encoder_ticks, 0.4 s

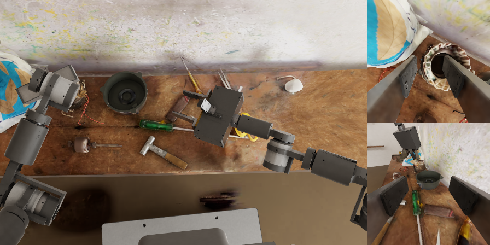R joints 135 -69 9 78 22 2 -151, 496 -37 150, 48 84 -25, 86 -50 -1, 64. L joints -131 -97 119 -65 4 89 -50, 608 346 105, 37 16 -91, 38 -93 0, 38. Camera 76 0 1195, 33 -3 -94, -10 -100 0
3583,1265,2152,2934,2293,2072,334,64,556,948,3405,1308,2096,3061,1479,38

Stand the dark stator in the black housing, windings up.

3583,1265,2152,2934,2293,2072,334,64,591,958,3422,1309,2103,3029,1463,38
